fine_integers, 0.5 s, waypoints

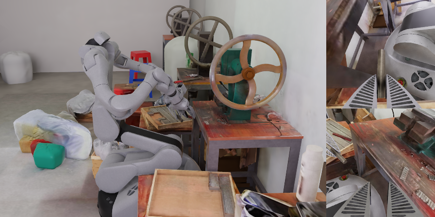R 512 -6 227, 42 51 -75, 87 -46 18, 42. L 429 254 114, 44 -35 -83, -88 -35 -33, 20. Camera 527 -1768 915, -9 93 -34, 99 10 0
51247,-563,22695,-23183,-14949,-9915,4183,42887,25407,11353,23981,-17818,9238,1986

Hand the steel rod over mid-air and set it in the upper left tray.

53756,1847,24281,-24313,-11615,-11629,4360,40743,35109,10502,25611,-14694,7719,0
